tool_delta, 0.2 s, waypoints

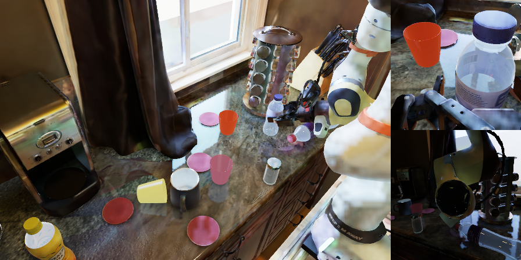R 302 655 837, -77 41 49, 55 2 84, 88. Camera 749, 0 66 75, 100 0 0

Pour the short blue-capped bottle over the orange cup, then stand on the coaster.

R499501500499500499500
